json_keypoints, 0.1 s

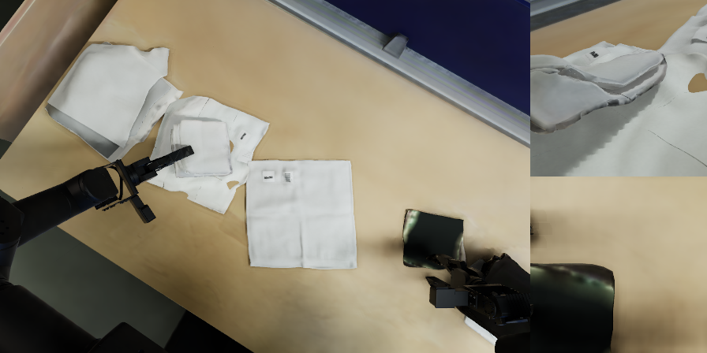R 426 -268 23, 5 23 -97, 86 49 16, 49. L 345 473 57, 79 -40 -46, -29 41 -87, 27. Camera 296 193 1015, 11 6 -99, 52 -86 0
{"right": {"points": [419.3, -295.8, 139.7, 396.3, -284.7, 17.4, 455.4, -251.1, 28.8]}, "left": {"points": [249.4, 521.7, 112.3, 337.6, 483.1, 37.0, 351.5, 463.9, 77.9]}}

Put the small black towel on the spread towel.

{"right": {"points": [420.8, -295.1, 136.8, 397.7, -284.1, 14.5, 457.6, -250.1, 26.2]}, "left": {"points": [249.5, 521.7, 112.2, 341.8, 477.4, 48.8, 347.6, 469.3, 66.1]}}
